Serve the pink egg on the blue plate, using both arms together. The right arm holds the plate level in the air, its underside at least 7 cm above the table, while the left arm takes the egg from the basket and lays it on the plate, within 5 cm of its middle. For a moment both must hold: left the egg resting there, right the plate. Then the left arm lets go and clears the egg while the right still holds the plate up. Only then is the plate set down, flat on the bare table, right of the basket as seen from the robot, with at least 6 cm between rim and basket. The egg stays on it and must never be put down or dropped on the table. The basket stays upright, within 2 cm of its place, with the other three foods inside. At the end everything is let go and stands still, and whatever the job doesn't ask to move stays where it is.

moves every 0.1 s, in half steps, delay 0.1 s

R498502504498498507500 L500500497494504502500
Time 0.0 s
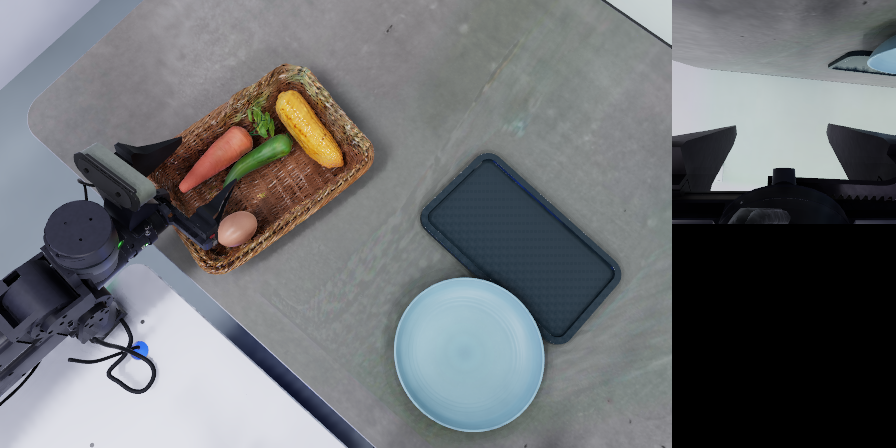C576 R576666216566527570426510566088 L459665314559527576421500561088

R495504507494498515500 L499500496487510506500
R493500514492494525492 L502498490478518511492
R490498516493494532492 L507494486473524512492
R487502519491492539489 L507496484470528514490
R487506519489492540493 L506498482470530514493
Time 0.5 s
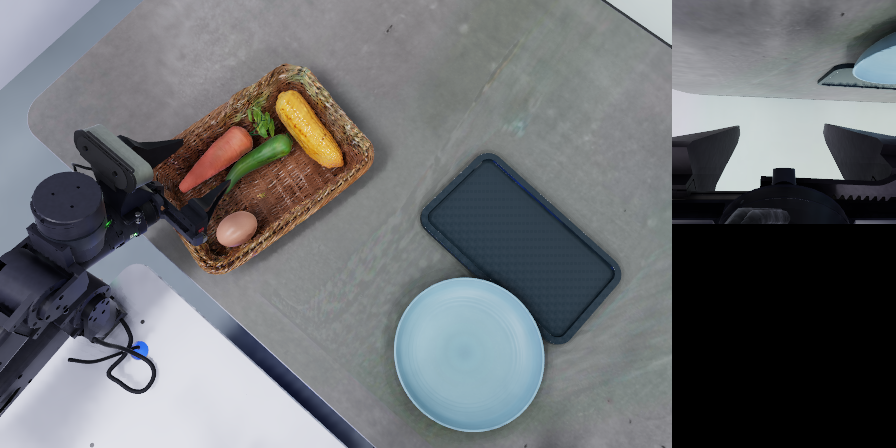C576 R575667218558544569423502564080 L458666314562543565426505567080

R485506520489492540490 L506500479470530514491
R485506520489492540493 L505502478467530514494
R485506520489494540490 L503502479467530514493
R484508518489492540493 L503502479467530514495
R484508518486492540490 L503502479469530515493
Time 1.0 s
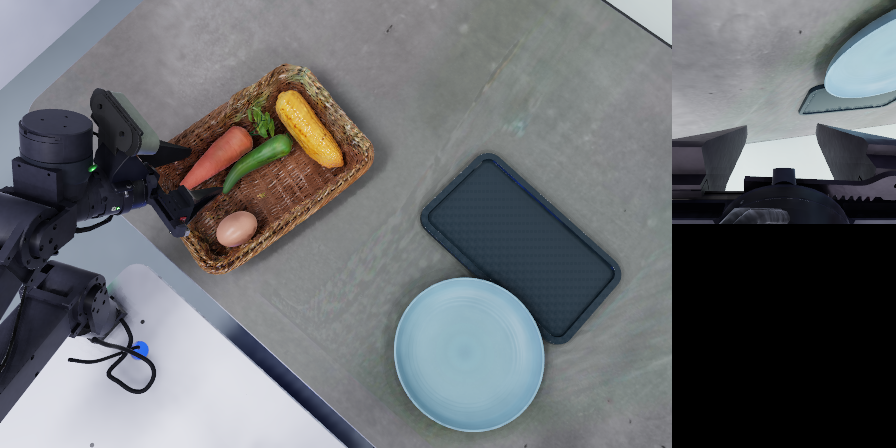C576 R573670222536567565422483560065 L458666310566565537439518578067

R482506520486492540493 L502504477469528513495
R481508518487492541490 L501506476469528513494
R483510517487492541493 L501506476466528512500
R481510518487492541490 L501506476466528512495
R481510518486492540493 L501508476466528512500
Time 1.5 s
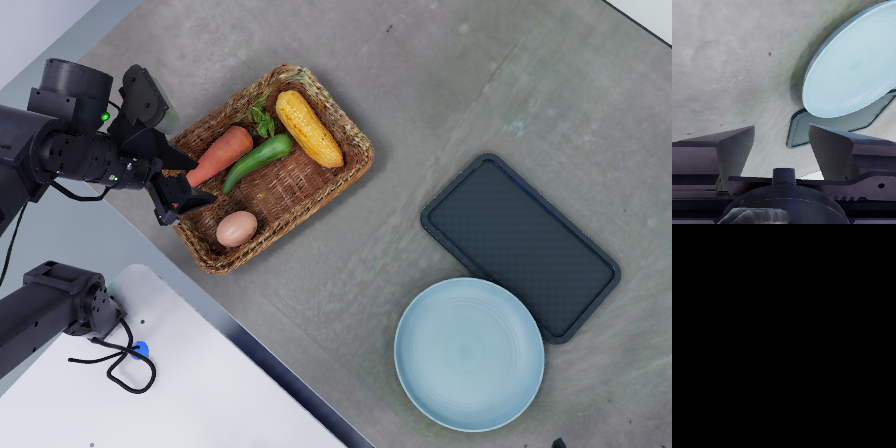C576 R570672226508581557427466559051 L458668307561579505452532582058

R478514518486492540491 L500512474466528512500
R478516518487494541494 L498514476467528514500
R478520518486494543492 L495516475467526514500
R478522518486492540494 L497516477469524513500
R483514511492494528500 L498510481478516508500
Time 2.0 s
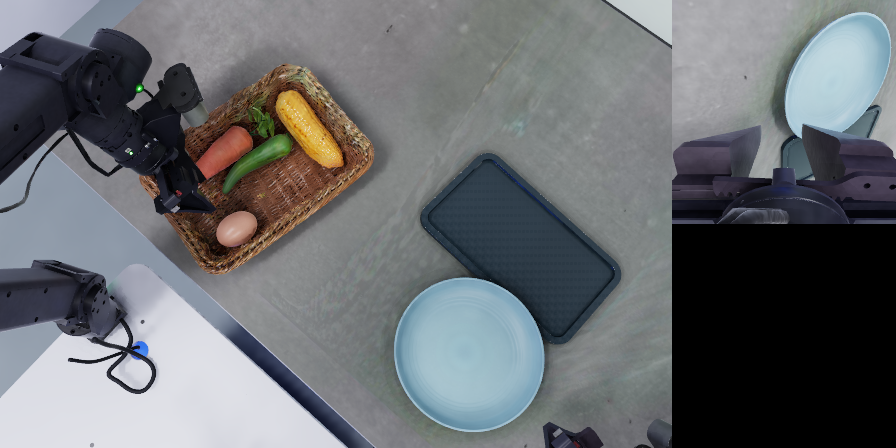C576 R566676231479586547438451561038 L458672304550582472465548580056

R485514507495496519500 L497500487490506503500
R486514509496496514500 L498494491
R488516507497496513500 L499494493
R488512507498498510500 L499496493
R491510508498498510500 L499496493
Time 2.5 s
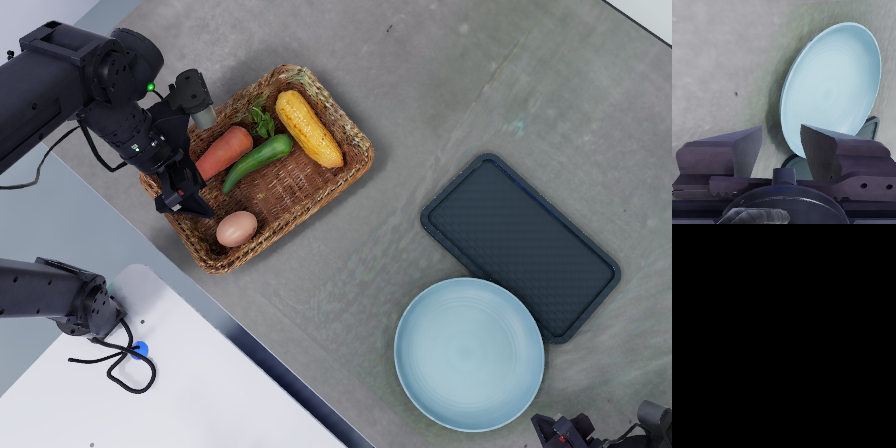C576 R564681233467584543443446562036 L457673302547582466467552579056

R492512509498498510500 L501496494
R492512509498498510500
R491508508499498508500
R494502505499498506500
R495500504
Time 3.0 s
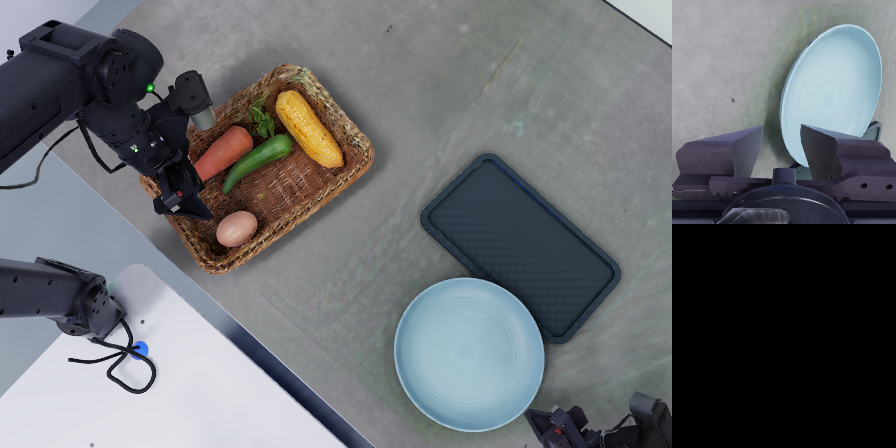C576 R563683234462583541445444563036 L457673301546581465467553578056

R494498502
R493500501
R496500501
R496500501
R496498501
R496498498
R497500500
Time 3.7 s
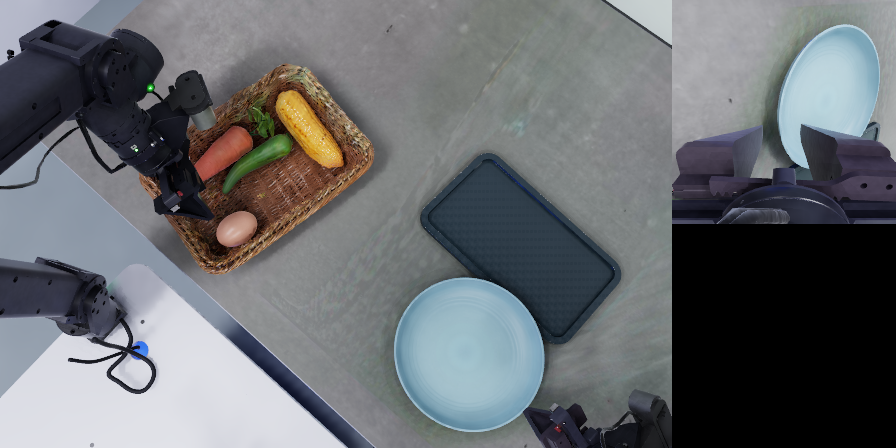C576 R562683234461583541446444562036 L458673301547581465467553578056

hold
hold
R496518511
R491536520
R486544524
R488540523
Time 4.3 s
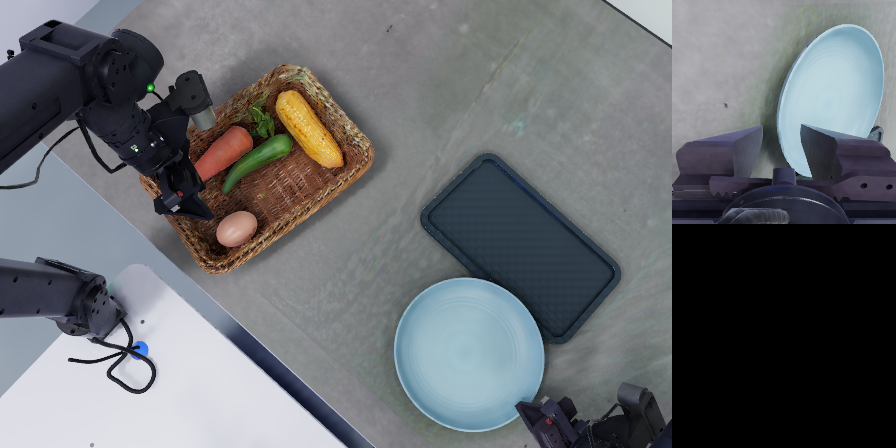C576 R560687236460583540446444562036 L458673301547581465467553578056

R494524515502502499465
R501508507502502499465
R503502503502502499479
hold
hold
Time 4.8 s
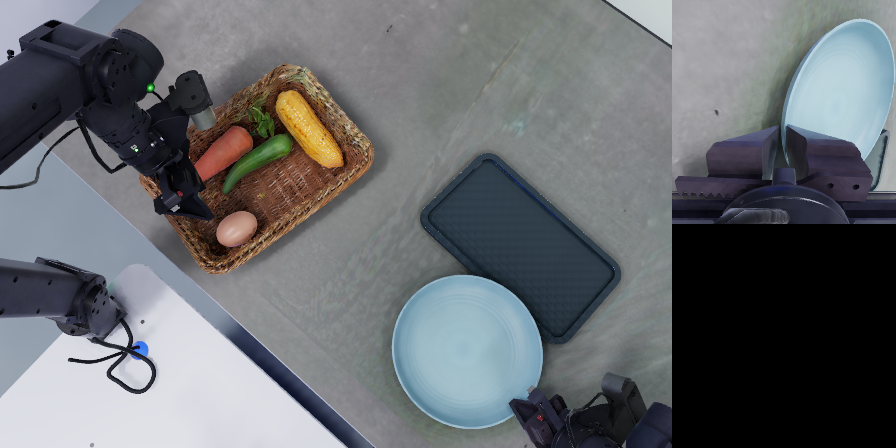C576 R559691239460582540446443562005 L458673301547581465467553578056

hold
R502480499
R500458497
R489426486
R477406475
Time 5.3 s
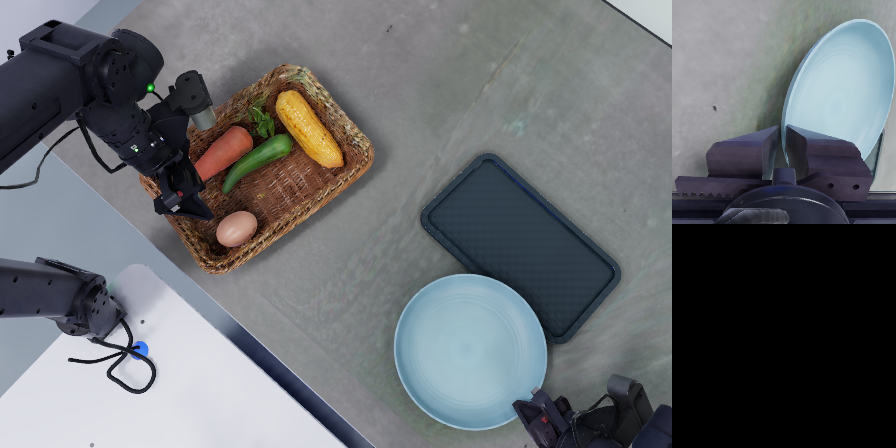C576 R559686238461582541446444562005 L458673301547581465467553578056

R471402464
R471406464
R480444475
R490478488
R496498495
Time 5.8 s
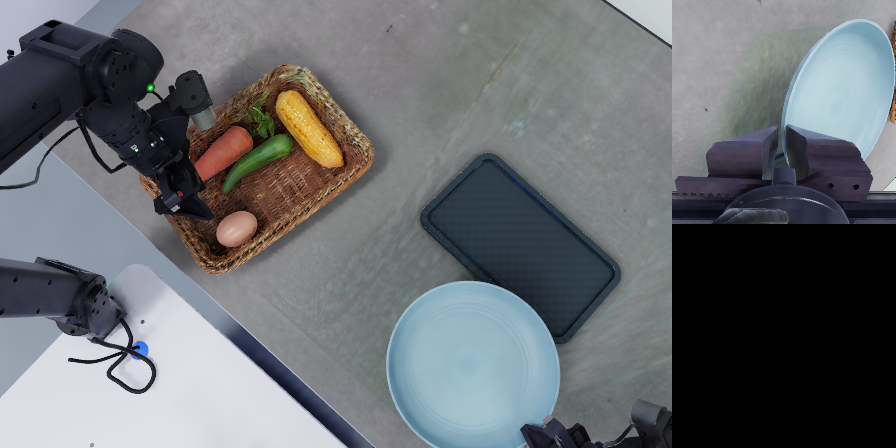C576 R555668233461582541446443562005 L458673301547581465467553578056

hold
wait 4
L512518493
L524536485
L533550483
L536556484
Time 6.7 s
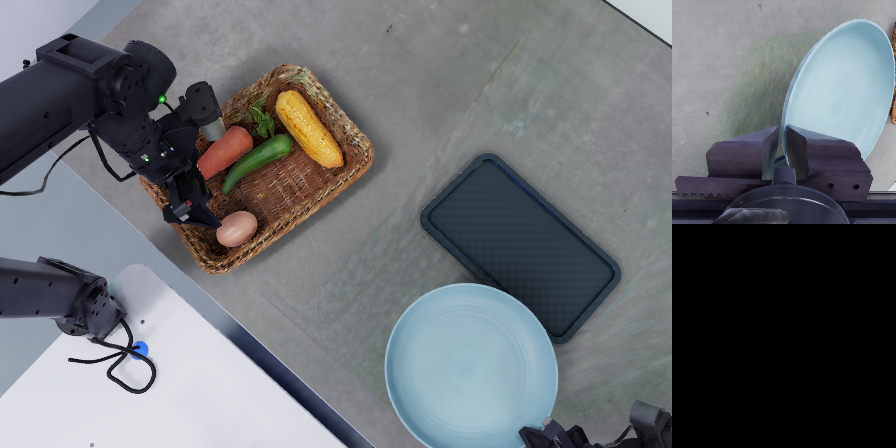C576 R554668232461582541446444562005 L460677299546581463468553578056

L531550487
L526540491
L516524497
L508512501
L504506502502498499460
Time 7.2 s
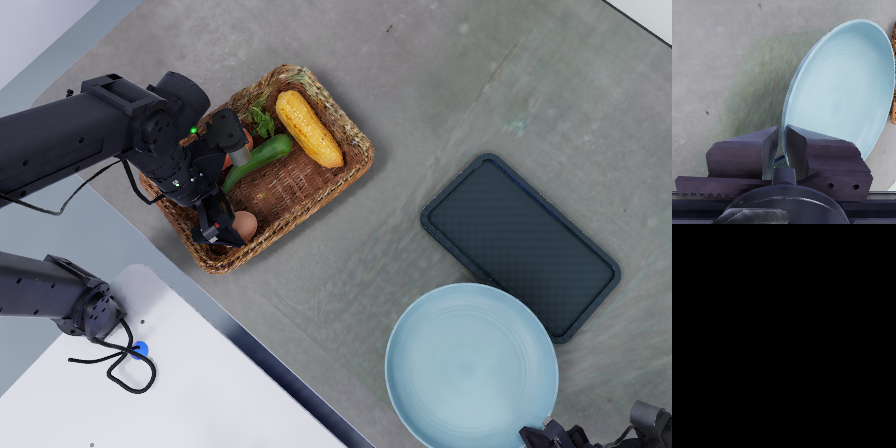C576 R554668232461582541446443562005 L466686295546581464468553578056

L501504502500500500460
L500502500500500500460
L501502502500500500460
L503500503502500499460
L500482503
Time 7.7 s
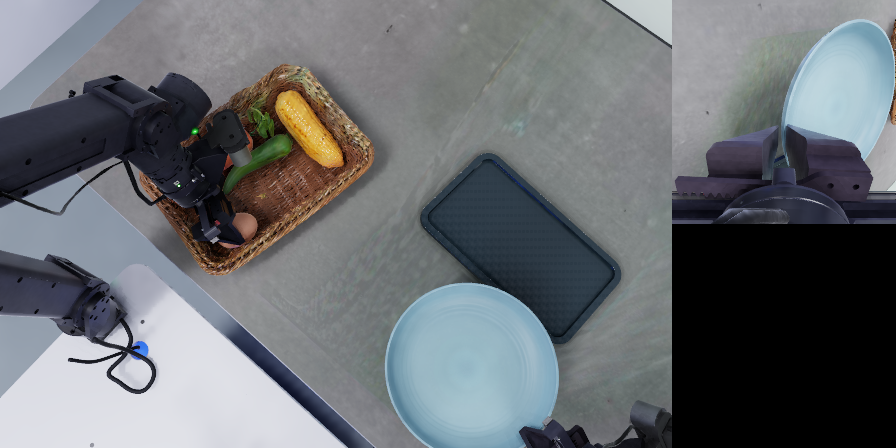C576 R554668232461582541446443562005 L466686295546581464467554578044

L497464503
L493434504
L488414502
L501404492498502501490
L515404480500504503490
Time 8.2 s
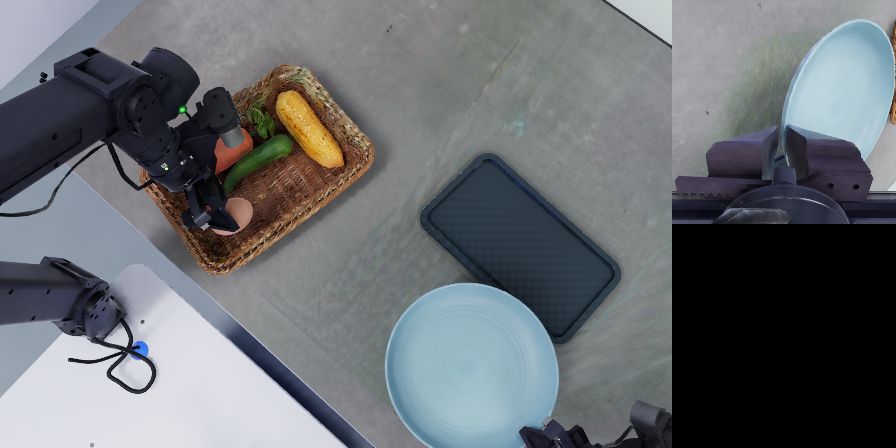C576 R554668232461582541446443562005 L466673297547581466468552579044

L533428468500506503490
L545454460499506506490
L543472464499504506490
L547478469504504505490
L548486471504504505490
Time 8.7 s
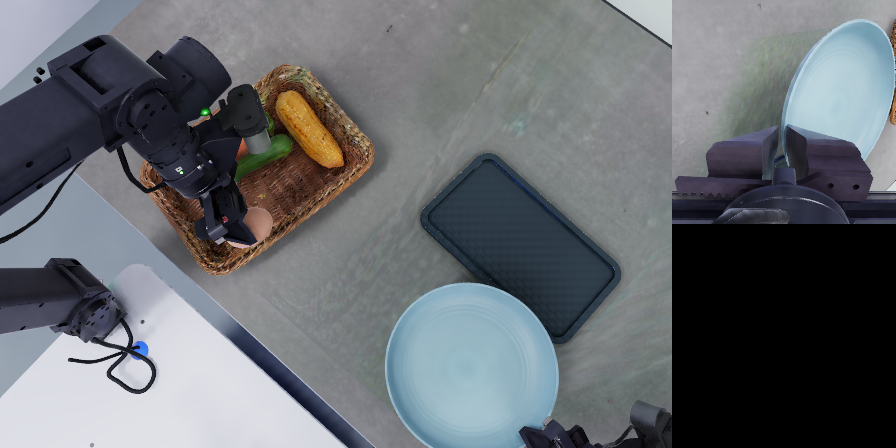C576 R554668232461582541446443562005 L475659289544582462474552581044

L547488475505504503490
L531494487505500503490
L526496491505498503490
L526496494505500503490
L525496495
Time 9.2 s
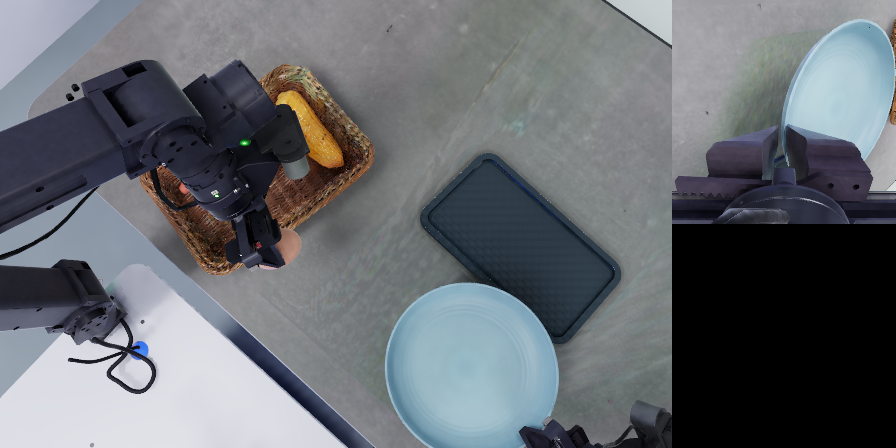C576 R554668232461582541446443562005 L484657283541583462476550583044

L519498498
L517498499506500501490
L517498502
L517498502
L514498501
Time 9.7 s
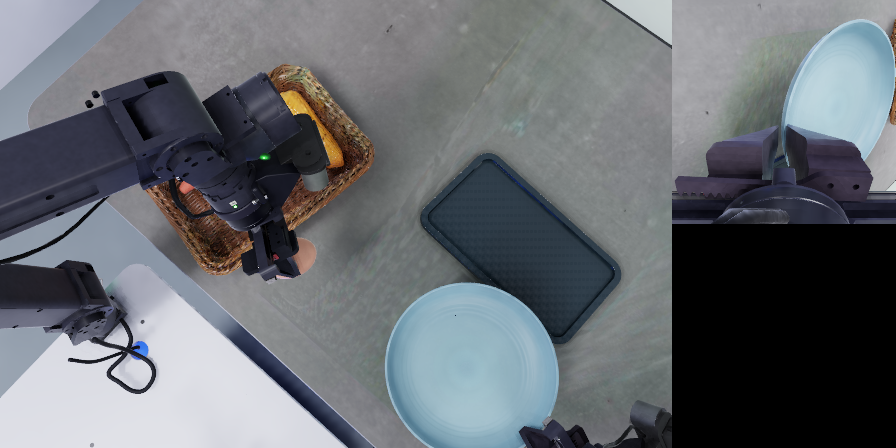C576 R554668232461582541446443562005 L488656280540583462478549584044

L514498501506500501490
L509498505
L506500508
L502500509
L502500509
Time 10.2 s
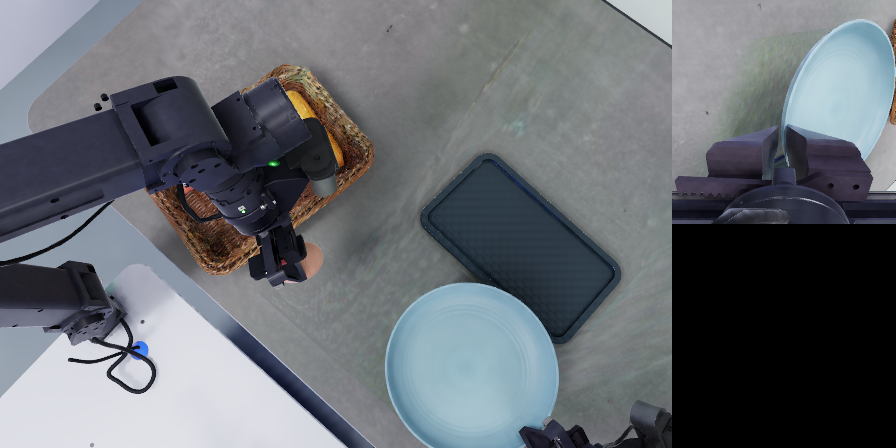C576 R554668232461582541446443562005 L490655279539584462478549585044

L502500509
L502502509
L502502506
L503500503
hold
hold
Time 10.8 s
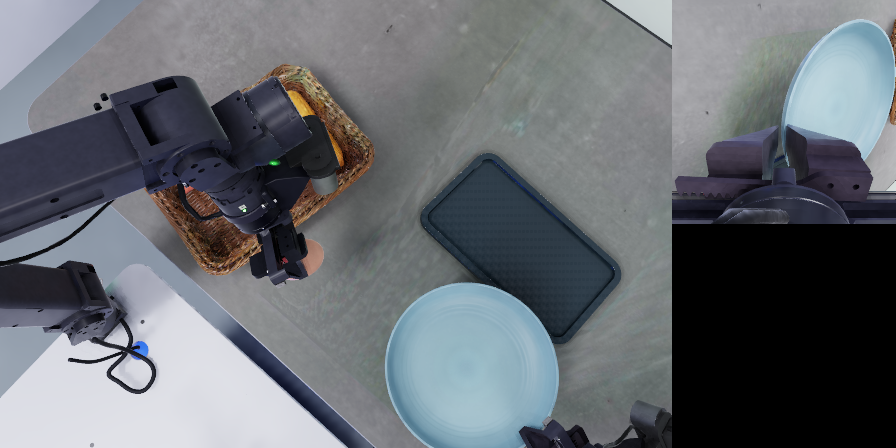C576 R554668232461582541446443562005 L490656280540584463478547585044

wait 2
L520498489503504500490
L539494478503508500490
L556492467506512501490
L562492465506512501490
L565494462507512502490
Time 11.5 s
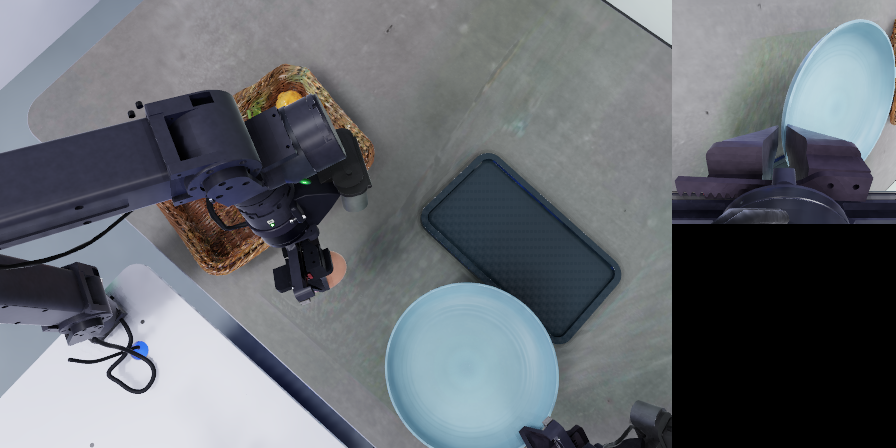C576 R554668232461582541446443562005 L498654275537585463483545588044

L539498478504506502490
L539500478504504502490
L550500472504506502490
L563500461504510502490
L542500476
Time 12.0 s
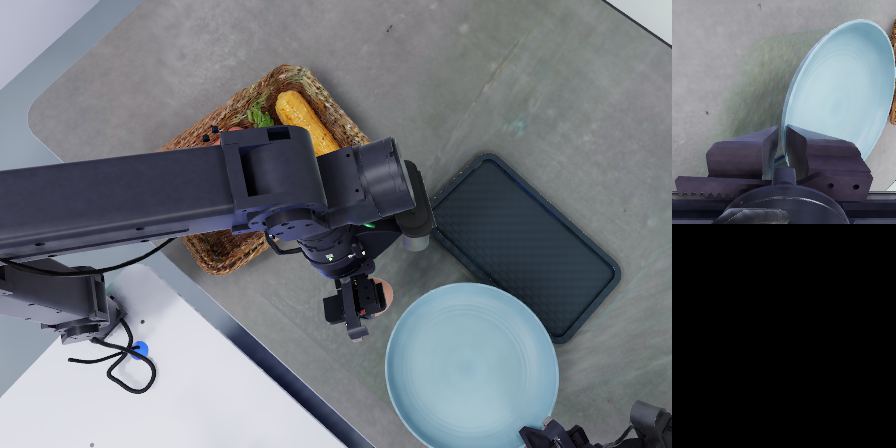C576 R554668232461582541446443562005 L511654268533587464490541591044

L542504476501502502490
L551506471503502503490
L563508461503504503490
L541506474
L539514478501502502490
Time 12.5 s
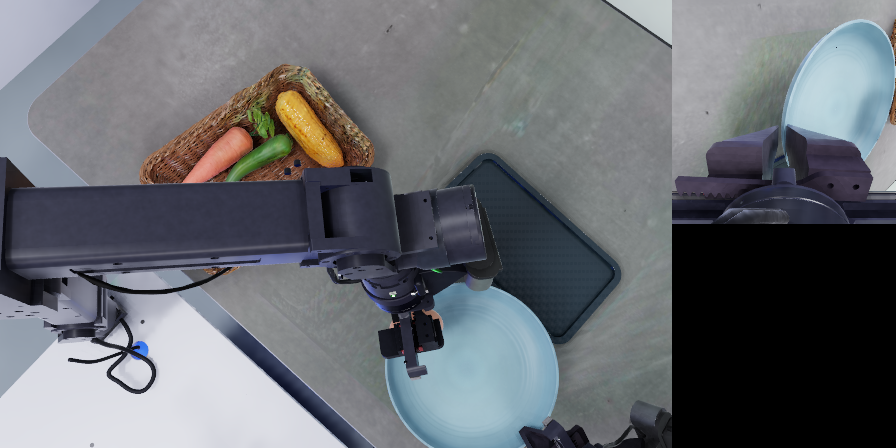C576 R554668232461582541446443562005 L524654260531588464494540592044

L549520475
L556522467
L541516474501502502490
L527522486
L516532492
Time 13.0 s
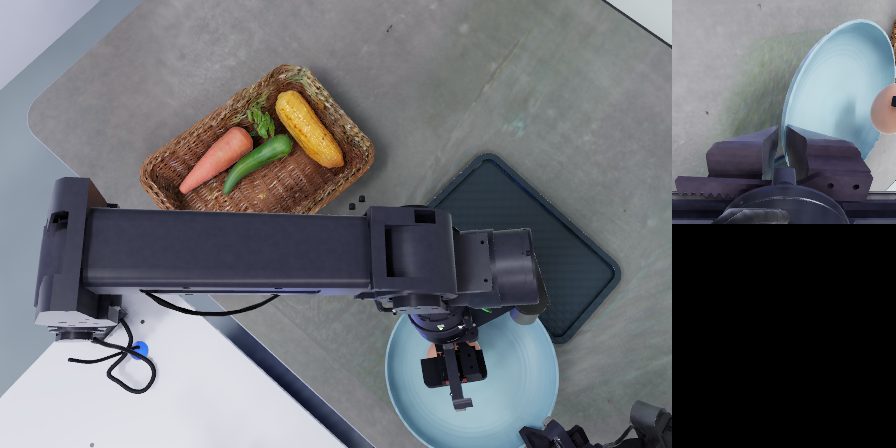C576 R554668232461582541446443562005 L534658253531588464496539592044

L513536497
L512530495
L509524495
L507522496
L506522498
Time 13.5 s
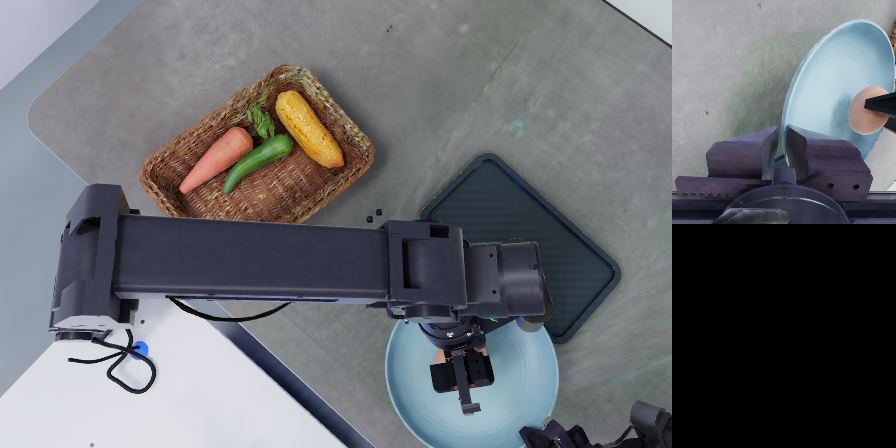C576 R554668232461582541446443562005 L537663252531588464495539592044

L506524498
L506522498
L505520496
L502514499
L500512500
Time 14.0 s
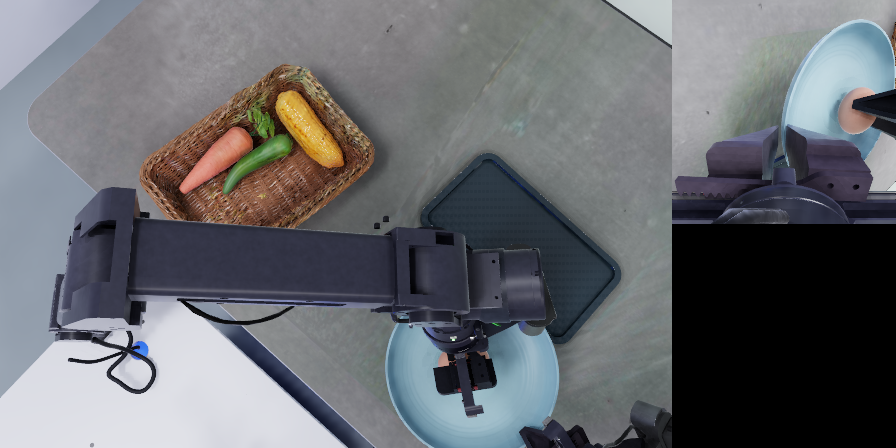C576 R554668232461583541446444562005 L538665252531588464495539592044

L498512501
L498512501
L498512501
L498512501
L497510503
R497498503 L497508503
R497496503 L496506501
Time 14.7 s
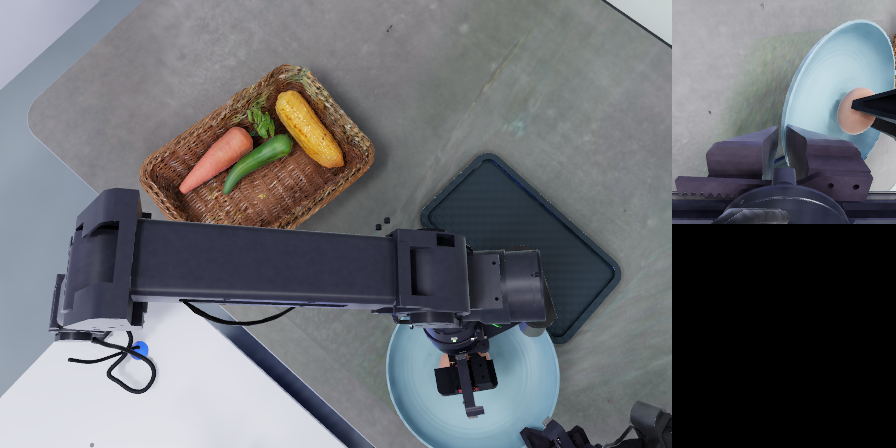C576 R555668232461583540446444563005 L539666251531588464496539592044

R497496503 L496506501
R497496503 L496504501
R498498504 L497504503
R498496504 L497504503
R498496504 L497504503
R498498504 L497504500
R498498504 L497502500
R498496504 L498502501
R498498504 L498502501503500500515
R497498503 L500502503503500500515
L500500503502500499513
R505504496 L503494500
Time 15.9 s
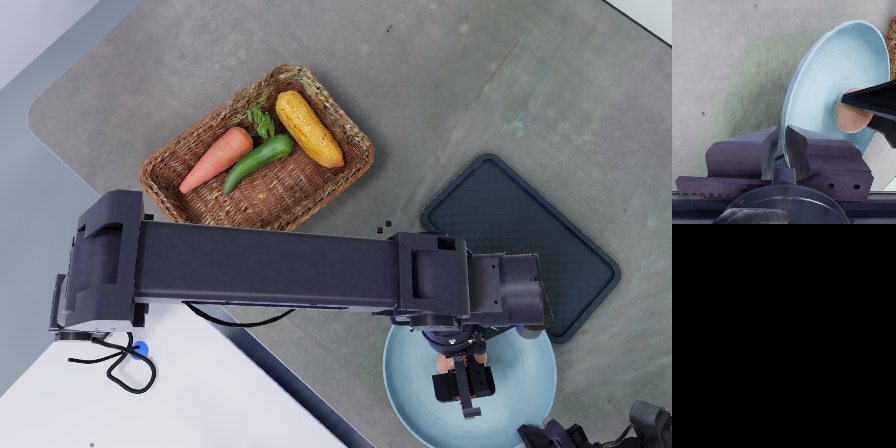C576 R554667233460582542447442562006 L538667251529589465495538592056

R505504496 L503494500
R505504496 L503494500
R505504496 L503494500
R505504496 L496478508
R505504496 L490460513
R505504496 L477440516
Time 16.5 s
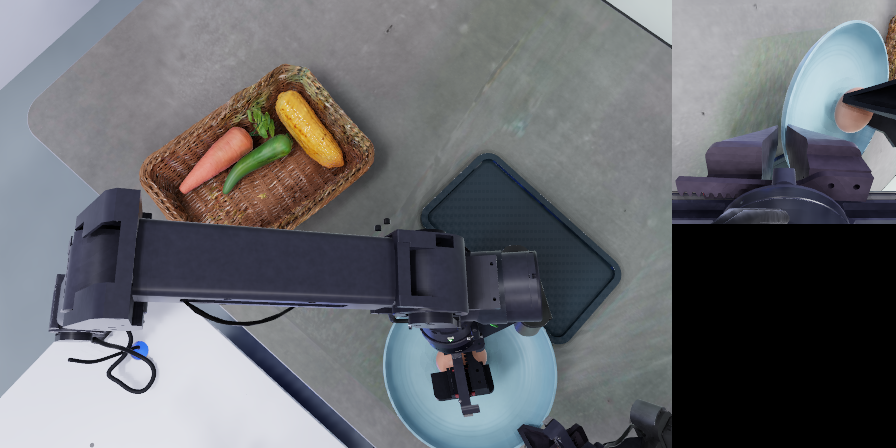C576 R554667233460581542447442562006 L537667253529589466494537593058

R503504495 L472424513
R503504495 L472432510
R503504495 L463440505
R502504496 L449444501
L445446499496504498500
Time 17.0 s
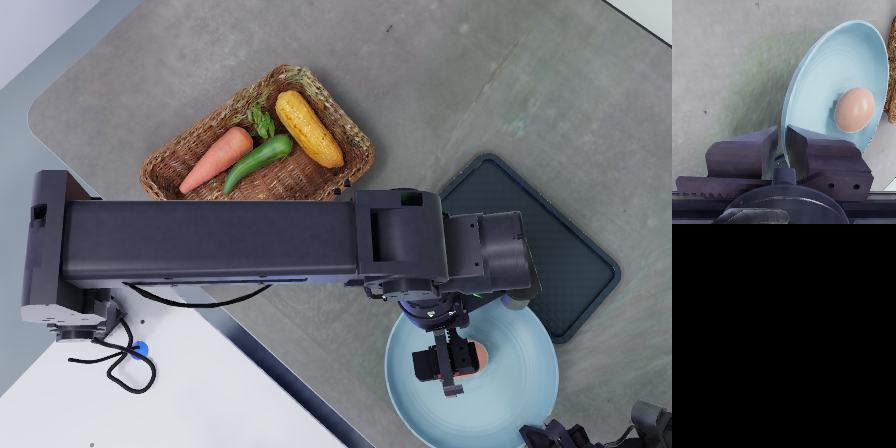C576 R554668233461582541446443562006 L529654258530590467494536593058

L440456500496504498500
L433468501494502499500
L433472501493502498500
L433474501495504497500
L430478500496504495500
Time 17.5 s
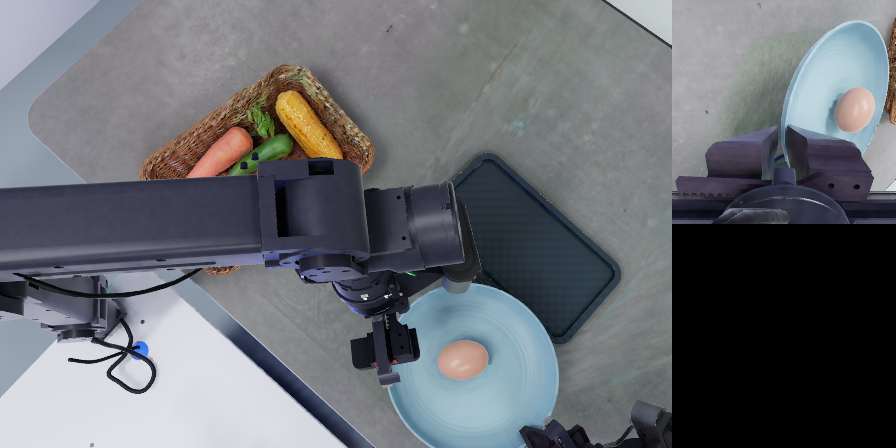C576 R554668232461582541446443562006 L514646260529590467493536593058

L443482497496504495500
R500520500 L458482496495504497500
R500542500 L465484495495504497500
R500562503504500502495 L476486493495502497500
R502566506 L492488491496502495500
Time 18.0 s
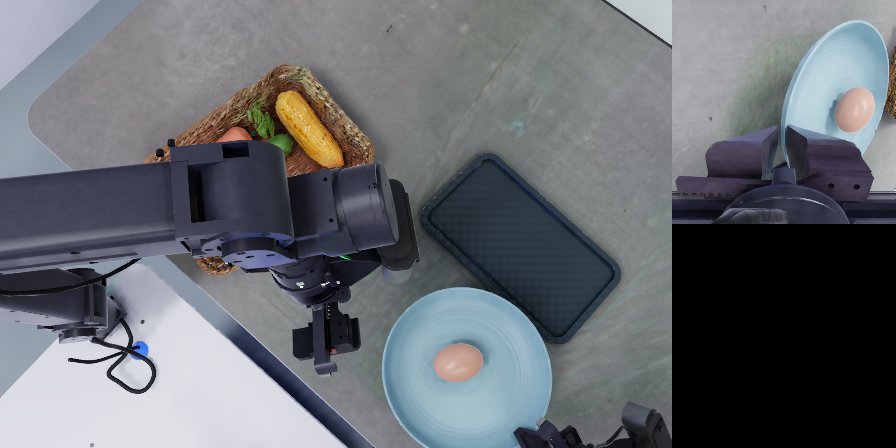C576 R554673231460582540446444563006 L501644262529590467494536593058

R502558509507500502495 L501490489496502495500
R503530510507500502495 L502490490496502495500
R502524509 L504490492495502494500
R499526508 L504490492496502495500
R498528507 L504490492496502495500
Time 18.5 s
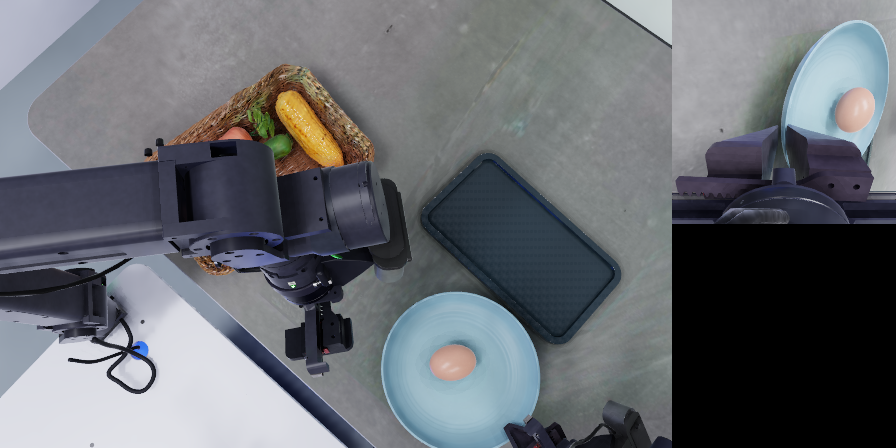C576 R554684231460582542447442562006 L500644262529589466494537593058

R499522506 L502494496
R501518507 L503494497
R498516507
R497514505
R498514504
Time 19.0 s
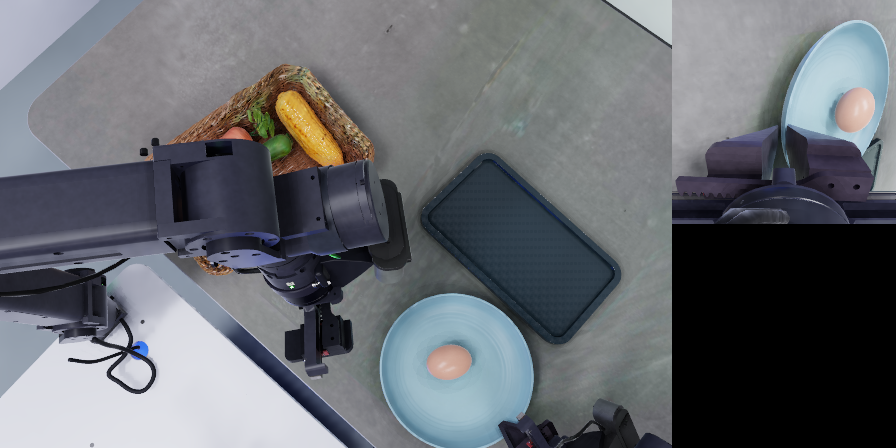C576 R554689232460582542447442562006 L501643261531589465495538592058

R498516504
R498510504
R498504504
R497502503
R497500503
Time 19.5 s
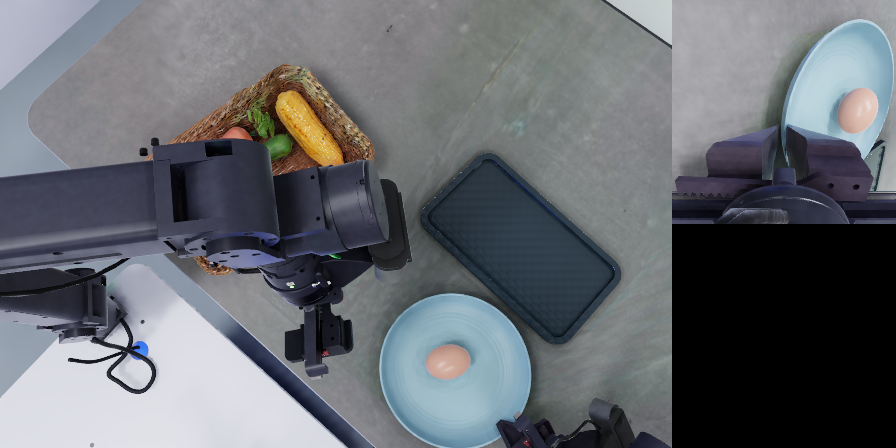C576 R554692232460581542447442562005 L501643261531588465495538592058

R497500503
R497500503
R497500503
hold
hold
hold
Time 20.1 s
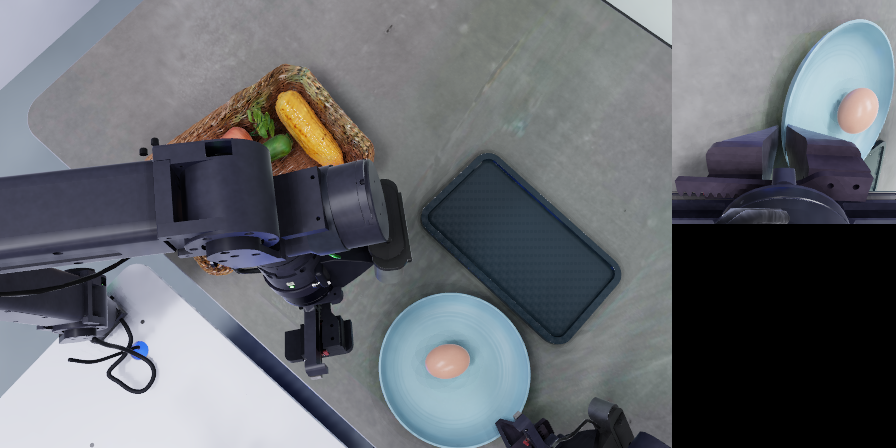C576 R554692232460581543447441561005 L501643261531588465495538592058

hold
R500500500500500500520
R500500500500498500520
R502502499500500500515
R503504497
R503502497
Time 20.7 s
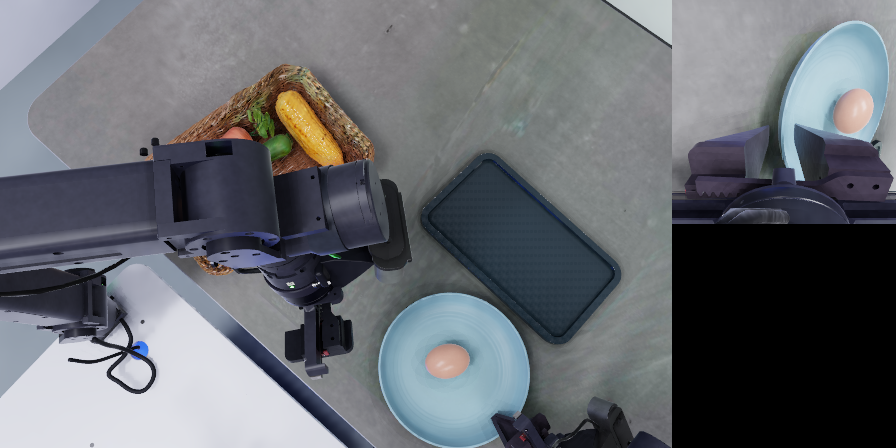C576 R554691233458580543448440560024 L501643261531588465495538592058

R503502497
R503502497
R508490491
R513476484
R521454478
R524438472
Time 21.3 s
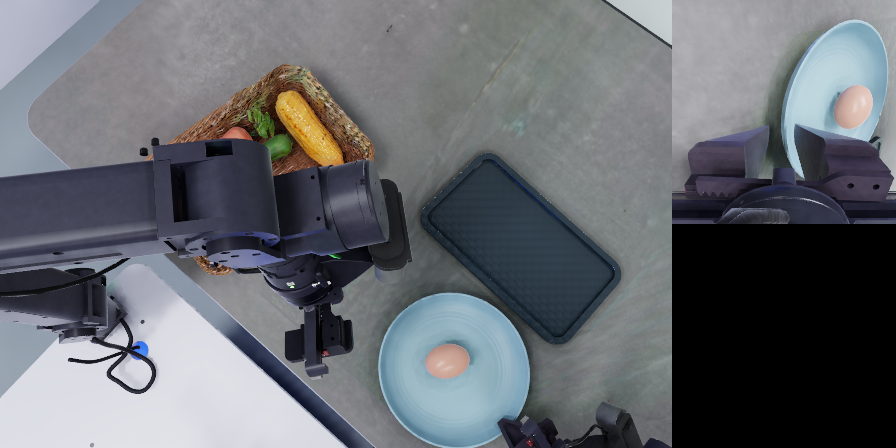C576 R556689231459580543448441561024 L501643261531588465495538592058

R517424473
R508414478
R502414483
R501418486
R497452490
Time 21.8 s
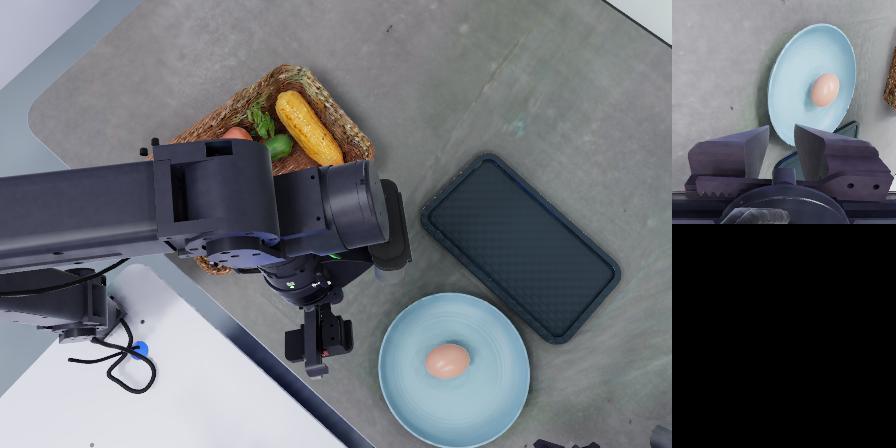C576 R561670227460581544447441561024 L501643261531588465495538592058

R495482494
R495496497
R497496500
hold
hold
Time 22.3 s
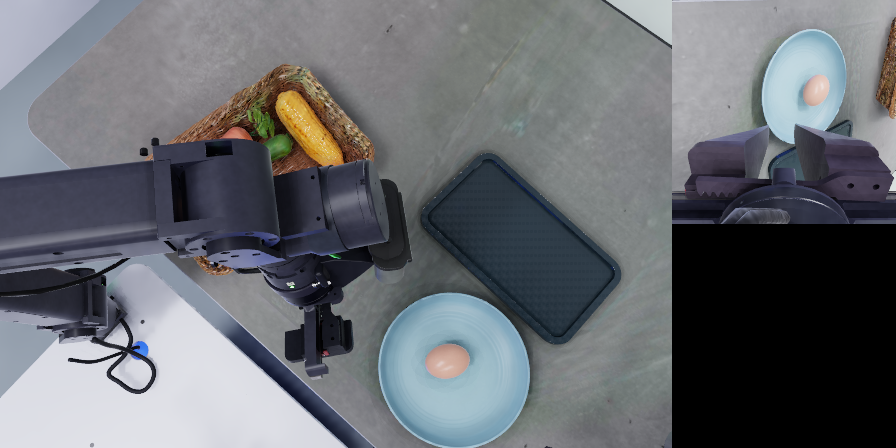C576 R560666226459581543448441561024 L501643261531588465495538592058

hold
hold
hold
hold
hold
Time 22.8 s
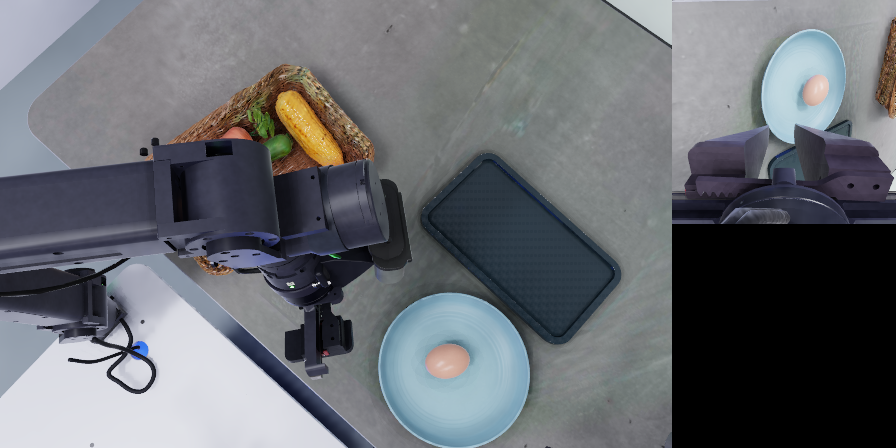C576 R560666226459580543448441561024 L501643261531588465495538592058

hold
hold
hold
hold
hold
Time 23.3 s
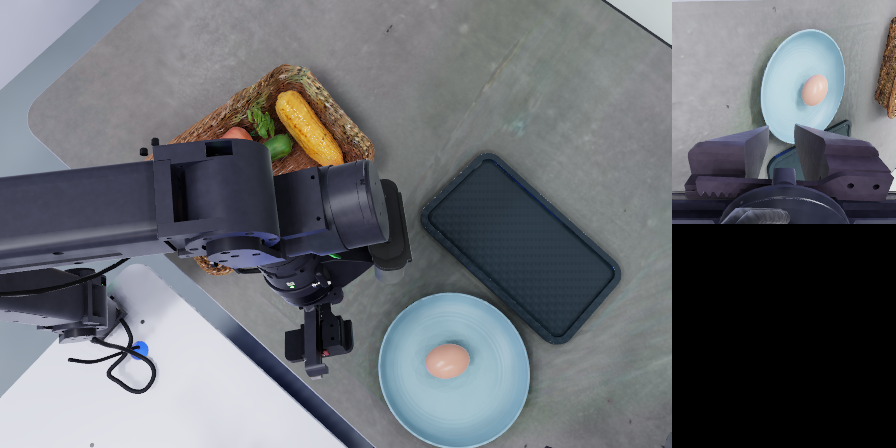C576 R560666226459580543448440561024 L501643261531588465495538592058

done
